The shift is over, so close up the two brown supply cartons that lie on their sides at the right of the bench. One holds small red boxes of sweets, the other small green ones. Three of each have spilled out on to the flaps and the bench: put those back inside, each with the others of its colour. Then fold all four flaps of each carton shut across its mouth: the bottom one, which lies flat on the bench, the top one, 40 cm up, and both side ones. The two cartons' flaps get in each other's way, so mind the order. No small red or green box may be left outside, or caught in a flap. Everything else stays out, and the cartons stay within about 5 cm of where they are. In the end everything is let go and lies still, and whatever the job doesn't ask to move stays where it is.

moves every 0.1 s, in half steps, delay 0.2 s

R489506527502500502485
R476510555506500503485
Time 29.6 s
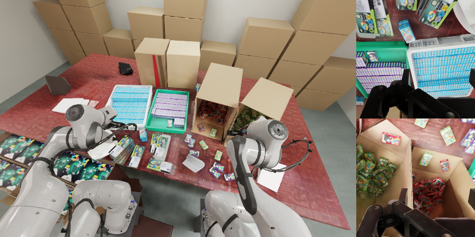C550 R590669360504586551400500509089e560630211 L410674376503588547401497511088e411628226

R465516581508502503487
R465516575506502503500
R461518581507502505500
R462516587509502505500
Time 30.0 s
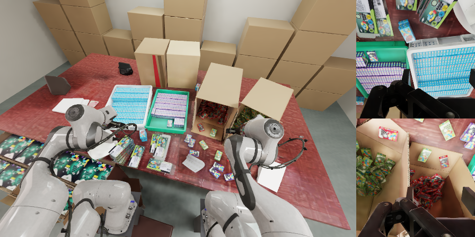C550 R588670366504585553400499509073e562626214 L410674376503588547401497511088e411628226

R459512595511502507500
R465508581509502505500
R466508585509502505500
R464506591509502505500
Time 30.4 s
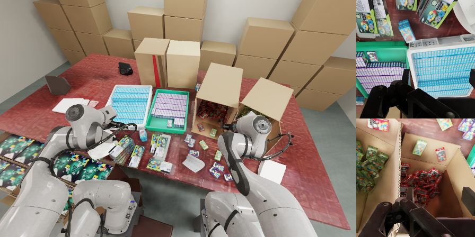C550 R583674376503583556400497509073e564619222 L410674376503588547401497511088e411628226

R459506599511502507500
R465504583509502507500
R464508587509502507500
R462508591509502507500
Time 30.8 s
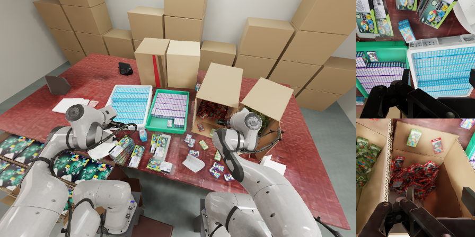C550 R578676387502580560401496510073e565612232 L410674376503588547401497511088e411628226

R457508600511502507500
R464506585509502505500
R464508591509502505500
R465508595509502505500
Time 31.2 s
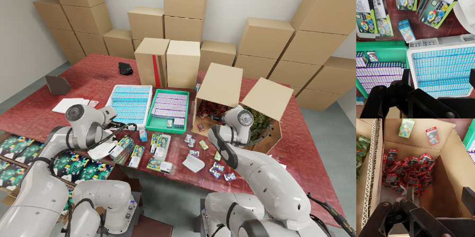C550 R574678396501578563401493510074e566607242 L410674376503588547401497511088e411628226

R464506603511502507500
R468506586509502507500
R483506593507502505500
R496506599506502503500
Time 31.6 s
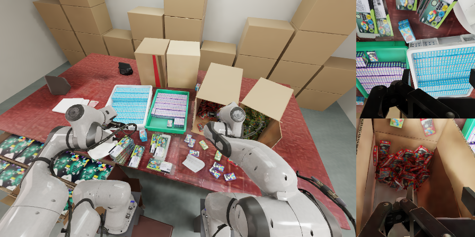C550 R569680409500575566401492510074e566603256 L410674376503588547401497511088e411628226

R504502600506502501500
R514488603506504499500
R525476606506504497500
R524472582
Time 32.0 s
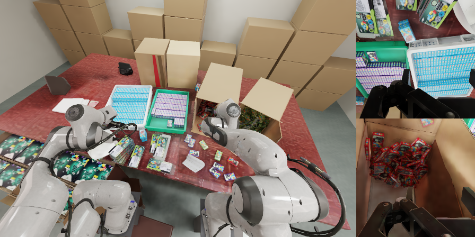C550 R568682420500574567401490510074e566602268 L410674376503588547401497511088e411628226

R517444556
R508422531504502500500
R504396520506500499500
R506380517506500499500
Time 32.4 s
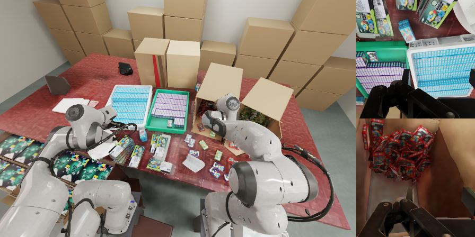C550 R571679430501573568401491511074e567602277 L410674376503588547401497511088e411628226

R513374525506500497500
R518374532506502497500
R528380551505502495500
R534388566504502496500
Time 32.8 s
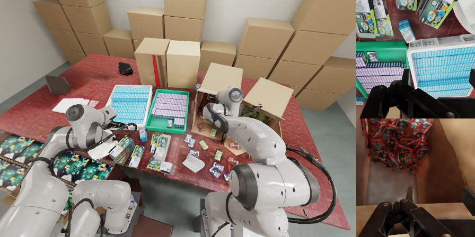C550 R571665434501571570401490511074e567601276 L410674376503588547401497511088e411628226

R529424555
R521456542
R515482528
R510492517
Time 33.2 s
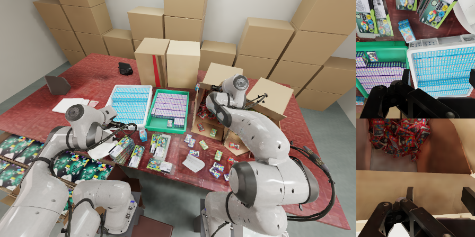C550 R573650440502569572401491512074e567602277 L410674376503588547401497511088e411628226

R509492511
R509490507
R509490505
R506492503
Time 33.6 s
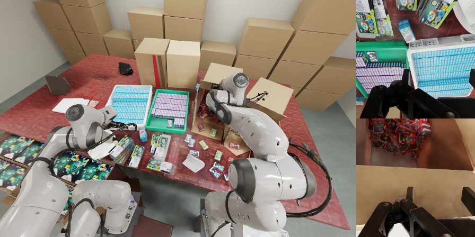C550 R574650442502569572401491512074e567602280 L410674376503588547401497511088e411628226

R504496502
hold
hold
hold
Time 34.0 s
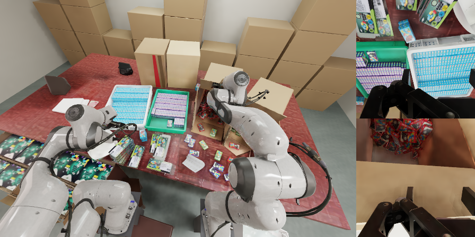C550 R575648443503570572401492512074e567602280 L410674376503588547401497511088e411628226

hold
R491512471
R483522444
R474530416
R474526418
R483532407498494498500
R493542404493490495500
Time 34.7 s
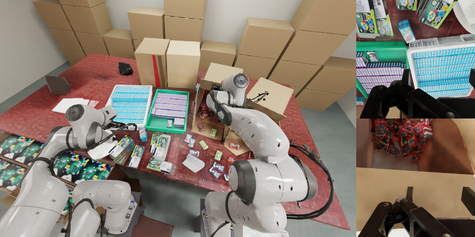C550 R574651440503571571401493512074e567602278 L410674376503588547401497511088e411628226

R500554399489486495500
R498548414490486497500
R498550412488486499500
R497554410488484499500
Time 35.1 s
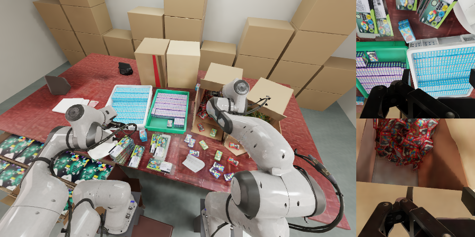C550 R574657429503573568400497507074e566601269 L410674376503588547401497511088e411628226

R499560403486482498500
R496550416490486499500
R496550414488484499500
R496554412488484501500
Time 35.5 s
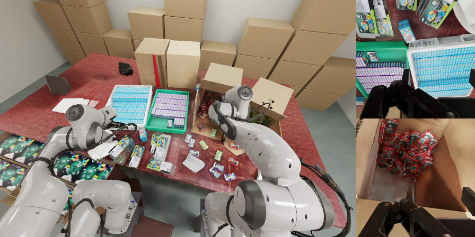C550 R576664419501578562400501500074e567602263 L410674376503588547401497511088e411628226

R499560405486482500500
R497548420490484501500
R497552420490484501500
R498556418488482501500
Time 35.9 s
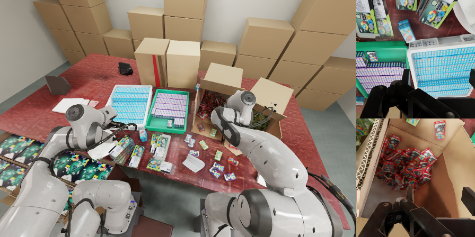C550 R579672410500583556400505493074e569603257 L410674376503588547401497511088e411628226

R502564411486482500500
R497552426490486501500
R501554427490484501500
R505558427488482499500
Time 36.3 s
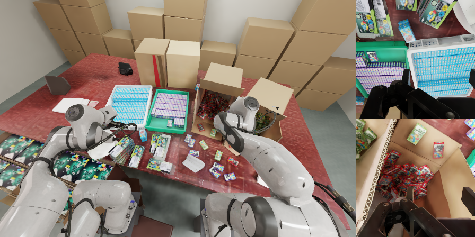C550 R581680400498587550401506485074e570604253 L410674376503588547401497511088e411628226

R511566424486478498500
R507554437490482499500
R509556439490480499500
R513562438490478499500
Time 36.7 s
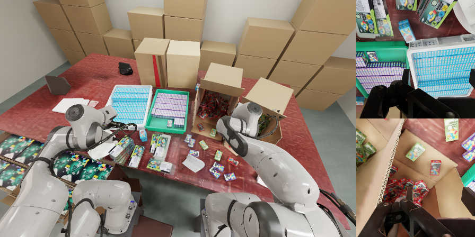C550 R584688392496590543403507476074e571605250 L410674376503588547401497511088e411628226

R518570433488474497500
R512556446492480499500
R514558448490480499500
R516562452490478499500
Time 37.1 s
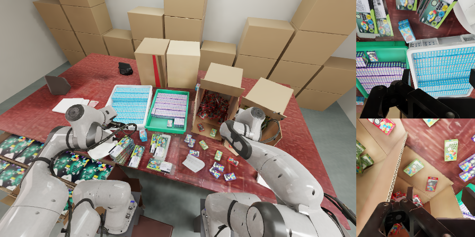C550 R589697384494593536406507466074e573605249 L410674376503588547401497511088e411628226

R524572449488474497500
R517562460490480499500
R520566461490480499500
R522570463488478499500
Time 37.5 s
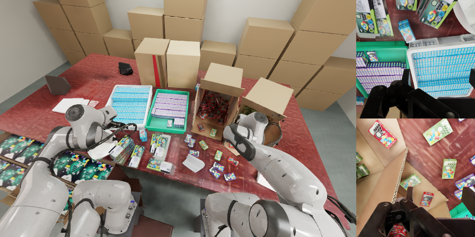C550 R594705378493595529411507456074e574605249 L410674376503588547401497511088e411628226

R527578458486474498500
R520566467488480499500
R521570469488480497500
R523572469488478497500
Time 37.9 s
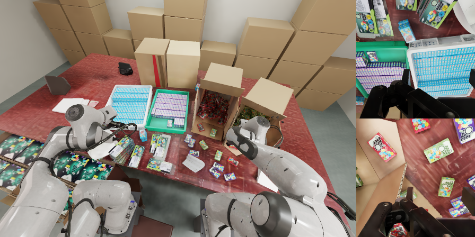C550 R600715372492597522416505446074e576604253 L410674376503588547401497511088e411628226

R528580468487476495500
R523568475490482497500
R526572479492484497500
R528574483494486497500
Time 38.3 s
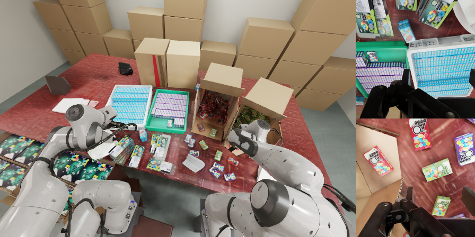C550 R604723367492599515422503438074e577603258 L410674376503588547401497511088e411628226

R534582482493486495500
R527570487495488495500
R529574487495488495500
R529578487493488495500
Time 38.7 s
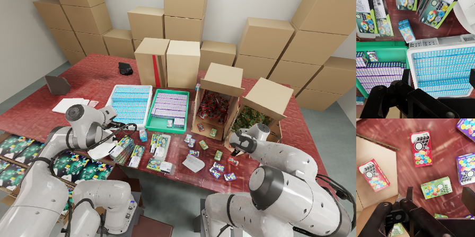C550 R610734363493599507427500431074e578602267 L410674376503588547401497511088e411628226

R533582486493488495500
R527570491496490496500
R526564495496492496500
R522556499498494496500
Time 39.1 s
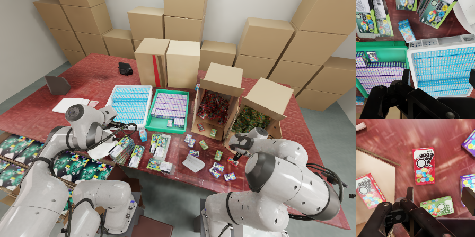C550 R615744359495600502432498426074e579602278 L410674376503588547401497511088e411628226

R520548500498494496500
R518542500
R514536500500496498500
R512530503
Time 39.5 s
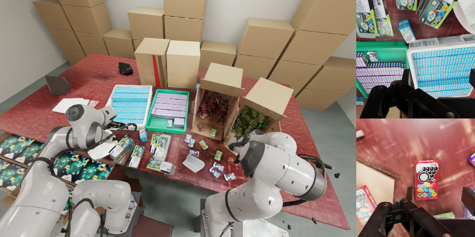C550 R619752357496600498436496423074e579604288 L410674376503588547401497511088e411628226

R510524503502498498500
R508522503
R506520503502500496500
R506520503
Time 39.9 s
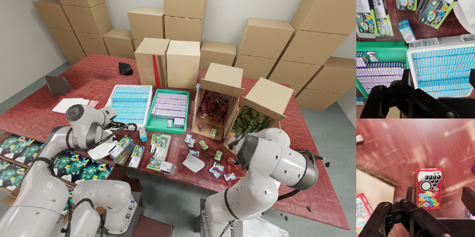C550 R622756356496600496438495422074e578605294 L410674376503588547401497511088e411628226

R502516504
R499512506
R497506506
R495504509
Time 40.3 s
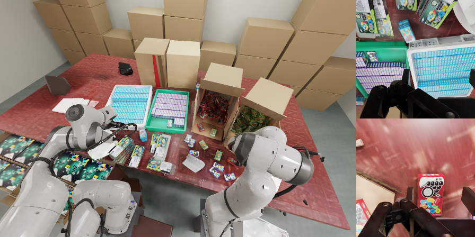C550 R623759355498600495439494421074e578606298 L410674376503588547401497511088e411628226

R493502509
R493502509
R493502505
R492502501
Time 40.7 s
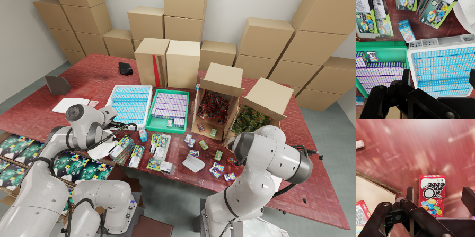C550 R624759356498600495438495421074e578606299 L410674376503588547401497511088e411628226

R494502497
R496502496
R498500496
hold
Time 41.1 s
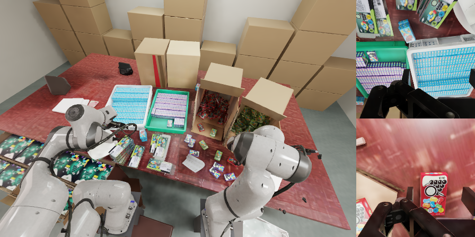C550 R623759357498600497438496422074e577606299 L410674376503588547401497511088e411628226

hold
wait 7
R498522500
R498548500
R500562500
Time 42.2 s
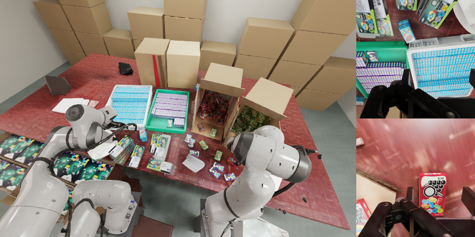C550 R623760356498600497438497422074e577607300 L410674376503588547401497511088e411628226

R507572495
R511560495494498497500
R514544496494498499500
R514526502
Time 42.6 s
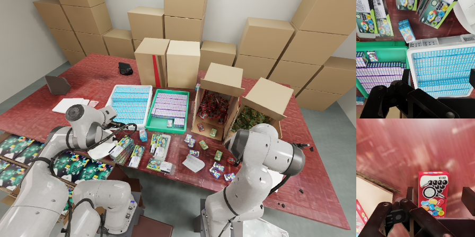C550 R621765356497600499438497422074e577609304 L410674376503588547401497511088e411628226

R513516507
R511510507498500500460
R509510507498500500460
R506510503498500500460
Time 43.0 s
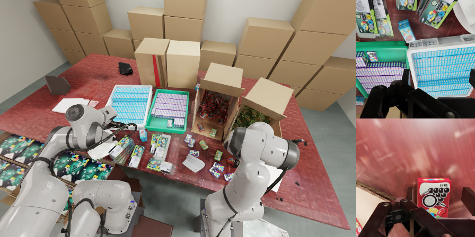C550 R622768356498600497438497421072e577611309 L410674376503588547401497511088e411628226

R504510502498500500460
R502508500498500500460
R500502500498500500460
R500454500498500500460
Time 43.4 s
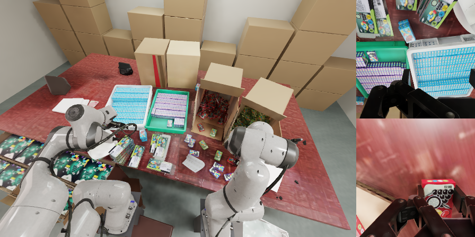C550 R622769356498600497438496421045e577611310 L410674376503588547401497511088e411628226

R500406500498500500460
R496408498
R484424498502504504490
R473452493505504505490
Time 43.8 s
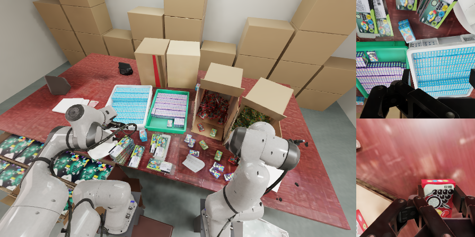C550 R625767356500600495440496420045e577611309 L410674376503588547401497511088e411628226

R474478487
R474490483
R478494484
R481494490
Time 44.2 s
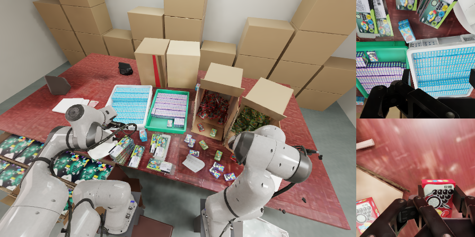C550 R625758358499600498439497421045e578606299 L410674376503588547401497511088e411628226

R487492495
R494492499
R500494500
hold
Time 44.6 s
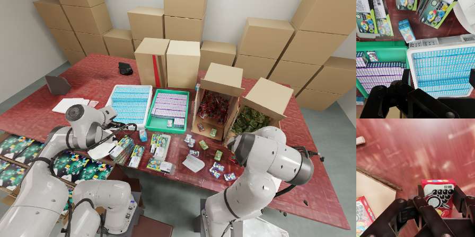C550 R622758356498600497439496421045e578606297 L410674376503588547401497511088e411628226

hold
hold
R502504500
R502504500
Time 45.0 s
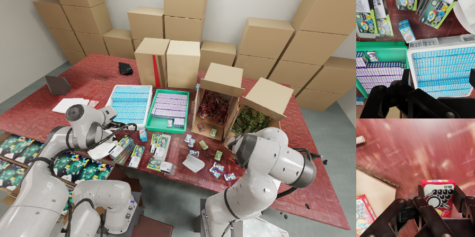C550 R622757356498600497438496422045e578605295 L410674376503588547401497511088e411628226

R502504500
R504504500
R504504500
R504504500
R477496513503508494490
R450490524507514489490
R424482537512522484490
R426482535515518488490
R420476536517520488490
R420472536519522488490
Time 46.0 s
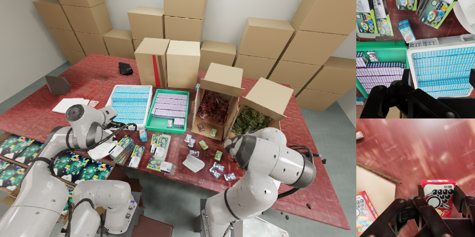C550 R617757359504600497434501425045e577605294 L410674376503588547401497511088e411628226

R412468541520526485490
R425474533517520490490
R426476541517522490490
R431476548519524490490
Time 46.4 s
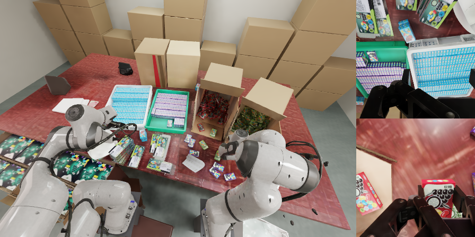C550 R608754363511599502428509431045e576604290 L410674376503588547401497511088e411628226

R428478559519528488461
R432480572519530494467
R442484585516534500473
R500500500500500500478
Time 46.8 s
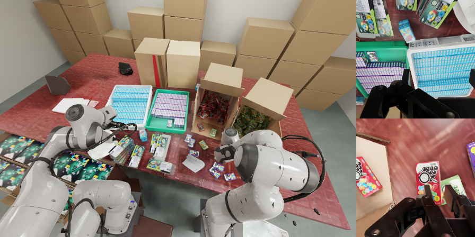C550 R596751370519598508421520442024e574603289 L410674376503588547401497511088e411628226

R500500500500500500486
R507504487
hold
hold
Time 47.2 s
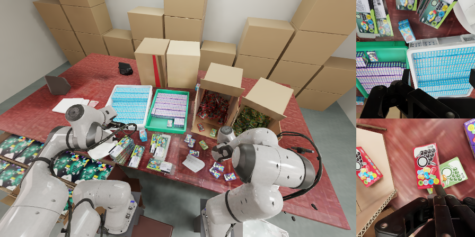C550 R592750374520597511418522448000e573603290 L410674376503588547401497511088e411628226

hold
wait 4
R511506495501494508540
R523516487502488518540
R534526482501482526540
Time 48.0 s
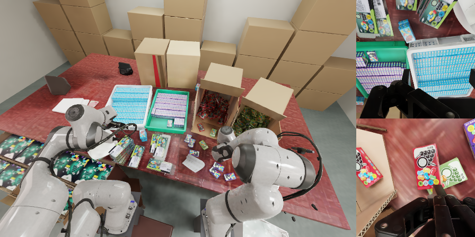C550 R592750374519598511418522448001e573603289 L410674376503588547401497511088e411628226

R544534479501480528540
R548538478503478526540
R548542480503476526540
R550546482503476524532
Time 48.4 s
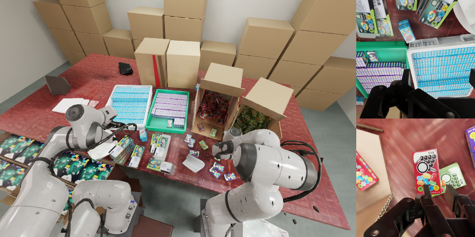C550 R596752371506599512419512443034e574604290 L410674376503588547401497511088e411628226

R552548484503474526523
R541558493500480518514
R529566503499484512505
R513568511498490504500
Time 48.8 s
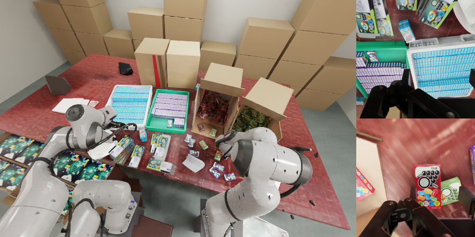C550 R601757367492599514424503436068e574605294 L410674376503588547401497511088e411628226

R503568512498494500500
R501556512
R507544511
R513530511
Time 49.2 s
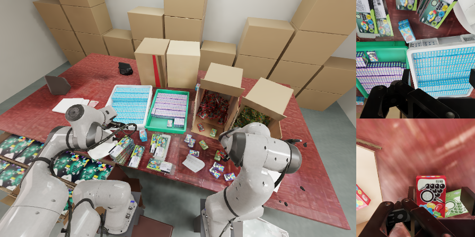C550 R603764367487598514426500433070e573608303 L410674376503588547401497511088e411628226

R515520510
R513514511
R511512509
R511512509500498498460
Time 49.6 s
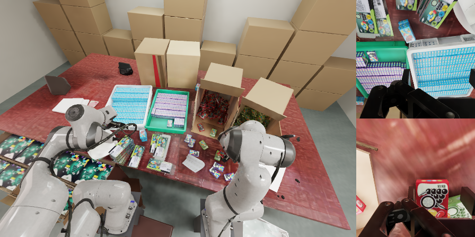C550 R603767367487598513427499432070e573610308 L410674376503588547401497511088e411628226

R509512505500498498460
R506510503500498498460
R504506502500500498460
R502502502500500498460
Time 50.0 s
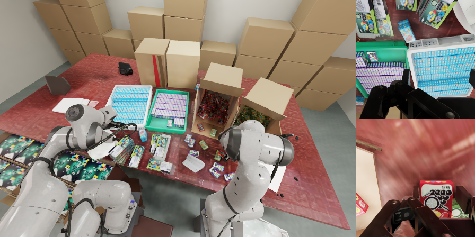C550 R603768368487598513427500432058e573610309 L410674376503588547401497511088e411628226

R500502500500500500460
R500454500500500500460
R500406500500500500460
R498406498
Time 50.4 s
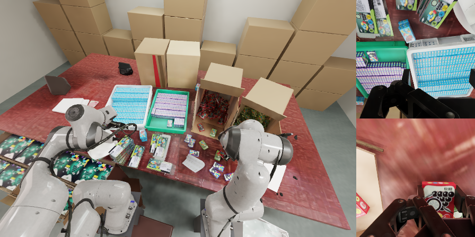C550 R604768368488598513427500431046e573610309 L410674376503588547401497511088e411628226

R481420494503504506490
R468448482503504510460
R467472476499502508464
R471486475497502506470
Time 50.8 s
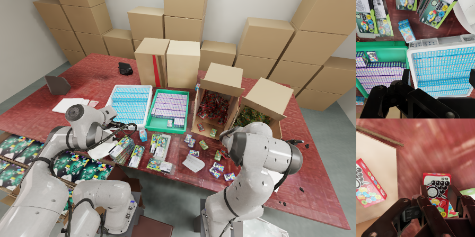C550 R608760371491599513428503431037e574607302 L410674376503588547401497511088e411628226

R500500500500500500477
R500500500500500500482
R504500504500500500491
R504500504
